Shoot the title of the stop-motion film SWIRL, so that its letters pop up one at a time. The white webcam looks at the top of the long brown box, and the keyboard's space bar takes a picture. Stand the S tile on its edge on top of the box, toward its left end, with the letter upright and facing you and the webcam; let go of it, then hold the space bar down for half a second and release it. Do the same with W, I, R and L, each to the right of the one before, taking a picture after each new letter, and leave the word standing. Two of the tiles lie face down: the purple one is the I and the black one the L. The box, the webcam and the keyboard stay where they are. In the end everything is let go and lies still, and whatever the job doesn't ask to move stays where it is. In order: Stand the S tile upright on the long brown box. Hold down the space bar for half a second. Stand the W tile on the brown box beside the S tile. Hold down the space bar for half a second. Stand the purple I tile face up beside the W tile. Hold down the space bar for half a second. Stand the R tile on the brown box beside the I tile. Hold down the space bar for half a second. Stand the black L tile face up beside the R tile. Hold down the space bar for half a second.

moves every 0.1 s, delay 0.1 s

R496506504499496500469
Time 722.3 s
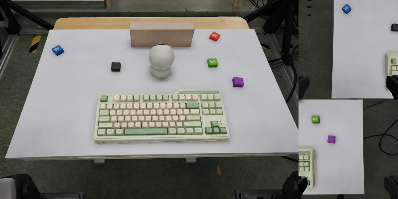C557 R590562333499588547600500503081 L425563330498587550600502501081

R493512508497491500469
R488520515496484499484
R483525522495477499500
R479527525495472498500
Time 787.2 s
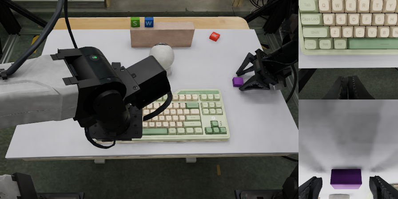C557 R577634355447584506490500400050 L486615300500598521600500500000

R500500500500500500471
R500499500500500500485
R500499500500500500493
R500500500500500500493
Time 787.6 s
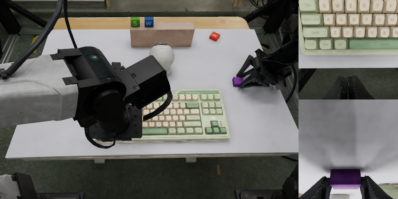C557 R577634354447584506490500400029 L486615301500598521600500500000

R500500500500500500493
R500488500
R500477500
R504477498499499494490
R508479497498498488490
R513481494499496481490
R517482493499496476490
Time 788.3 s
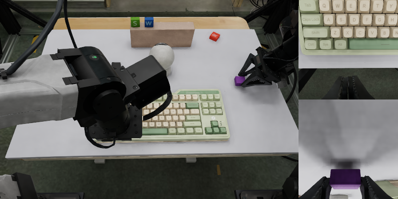C557 R578631353454589501493497400029 L486615301500598521600500500000

R521482493500496473490
R524482495501497471490
R526483496502497470490
R527483497502497470490
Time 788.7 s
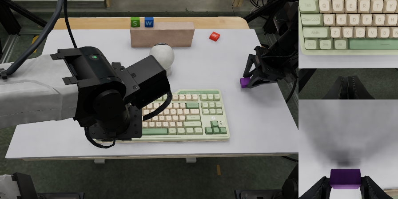C557 R582629351477597498498497400029 L486615301500598521600500500000

R527484498503497470490
R527484498504497470490
R525484498505496471490
R524485497505496471490
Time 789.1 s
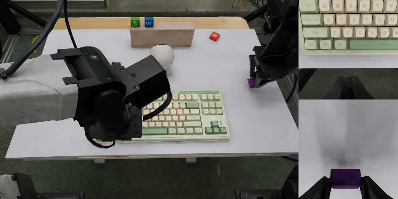C557 R587627350504600498504498400029 L486615301500598521600500500000

R524487498506496471490
R524487499507496471490
R523486500508496471490
R522485502510496471490
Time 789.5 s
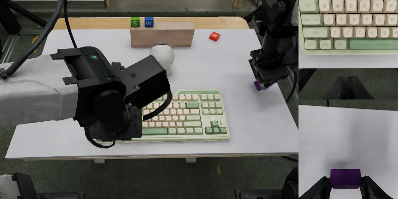C557 R590627348528596500510497401029 L486615301500598521600500500000

R521484503511496471490
R520484504512496472490
R520484505512496472490
R519484505513496472490
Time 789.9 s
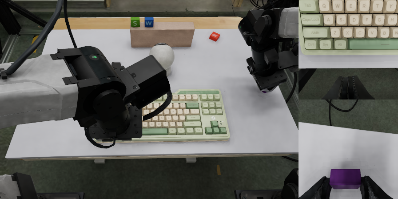C557 R593627346551586507517498402029 L486615301500598521600500500000

R517484505514496472490
R515483506515496472490
R514484506515496473490
R512485505515496473490
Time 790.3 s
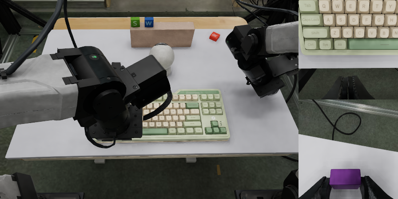C557 R595627345569571516524499403029 L486615301500598521600500500000

R510489503512497479490
R507491502508498485490
R506494501506499489490
R505497499503500491490
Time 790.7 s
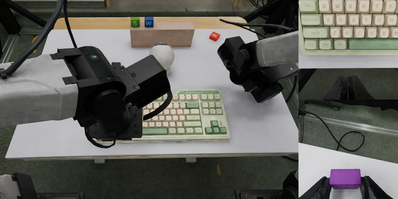C557 R596627344577559523528501404029 L486615301500598521600500500000

R504500496501499492490
R503501496500499493490
R503499497501500494490
R503497499502500495490
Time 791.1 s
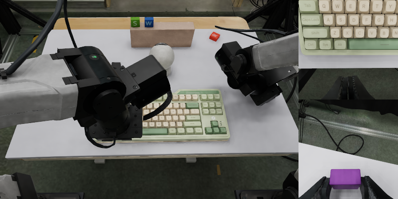C557 R595629343579557523529498404029 L486615301500598521600500500000

R503495500502500495490
R504494501503500496490
R504494500502500496490
R504495500502500496490
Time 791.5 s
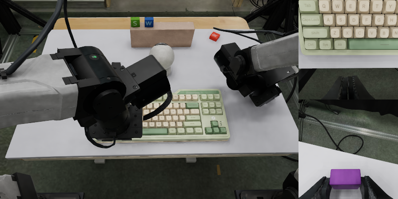C557 R596629343579556523529498404029 L486615301500598521600500500000

R503495500502500496490
R502496501502500497490
R501497501
hold
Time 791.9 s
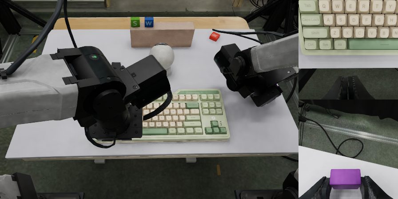C557 R596628343581553524529499404029 L486615301500598521600500500000

hold
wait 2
R499505500
R499510500500501501490
R499513500
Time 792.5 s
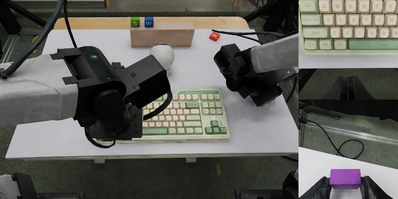C557 R596628343581553524529500404029 L486615301500598521600500500000

R499515500
R500511499
R500507499
R500505499
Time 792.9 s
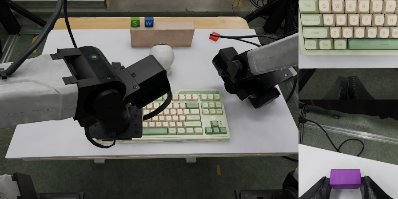C557 R596631343582553524528500404029 L486615301500598522600500500000

R500504500
R500504499499500501522
R500504499499500501522
R500504499498500501515
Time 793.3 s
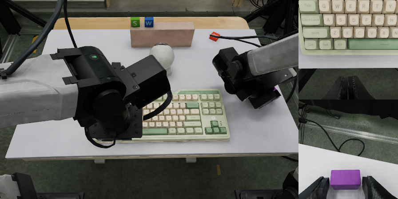C557 R596631343581553524528500404049 L486615301500598522600500500000

R500503499
R500503500
R499502500
R499494500499500502519
R499485500499500503519
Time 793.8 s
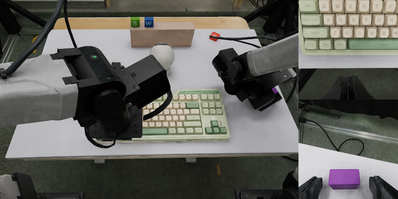C557 R596631343581553524528500404058 L486615301500598522600500500000

R498487500497499508510
R496489501495499512500
R494492502494499519500
R495495502492499524500
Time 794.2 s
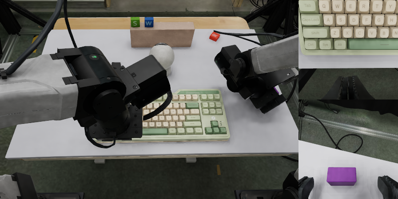C557 R596630342576561521529497404068 L486615301500598522600500500000

R495495501492499527500
R494494502493498528500
R492495503493497529500
R491495503493497530500
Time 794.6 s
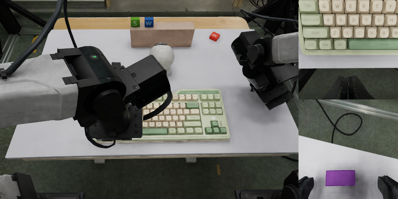C557 R597630342559579515528497404068 L486615301500598522600500500000

R491497503494497530500
R491498503494496530500
R492499503496497524482
R494498505498497518482
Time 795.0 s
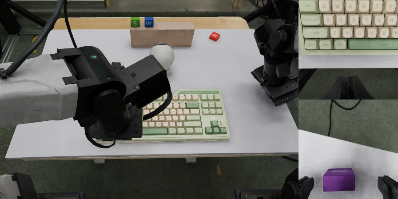C557 R598631342536593507527497404060 L486615301500598522600500500000

R495499506500498514490
R498500506500499511500
R499499506501499507500
R498498506501499505500
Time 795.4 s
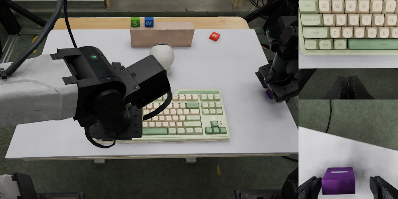C557 R598632342527596506528498404051 L486615301500598522600500500000

R497496506501499503500
R498496506502499502500
R499496506
R499495506
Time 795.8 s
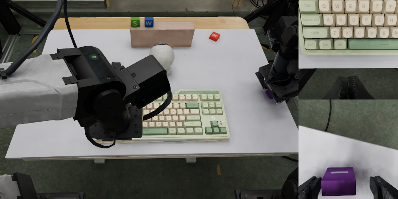C557 R598633342525597506528498404051 L486615301500598522600500500000

R499495506
R500496505
R500498502
hold
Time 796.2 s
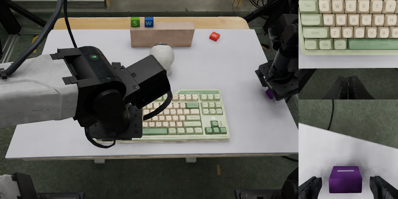C557 R597632343524597507529500404051 L486615301500598522600500500000

hold
hold
R500491500500500501518
R501483500500500502518
R498484499498499507510
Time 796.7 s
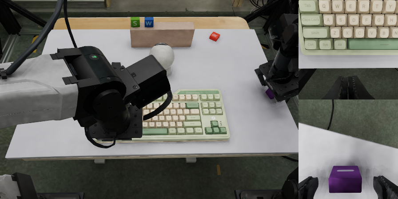C557 R598631344523597507529500404068 L486615301500598522600500500000

R495488496496498511500
R493494492494498517500
R491497490492497522500
R490498491490497526500
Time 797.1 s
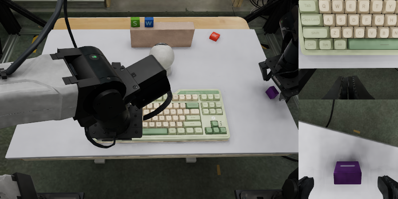C557 R598627344511599505529501404068 L486615301500598522600500500000

R489500491489497528500
R487502490488496529500
R486501487488496530500
R486499488489496530500
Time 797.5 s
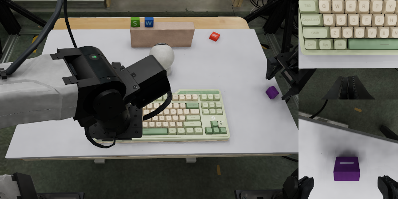C557 R599627344485599497529501404068 L486615301500598522600500500000

R486497489489497530500
R489500492490498529500
R491503494491498528500
R492507495493499521482
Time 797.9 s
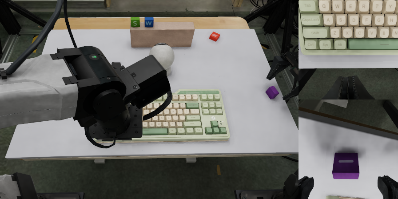C557 R601628345461592490529502404068 L486615301500598522600500500000

R492507494494499515482
R492505495495499510490
R495504497496500507500
R497506498496501506500
